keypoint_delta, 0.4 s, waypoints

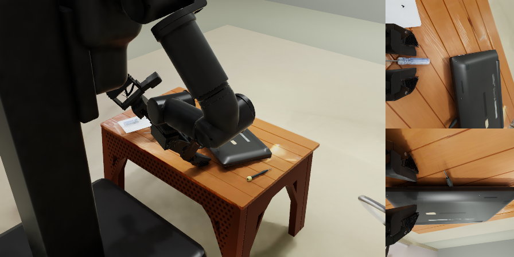R 67 762 1070, 61 61 50, 57 -78 25, 46. L -106 783 1256, 60 78 15, 25 0 -97, 24. Camera 800, 0 53 85, 100 0 0

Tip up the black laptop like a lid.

R515505506498503500502495502 L497485499501501496498500508
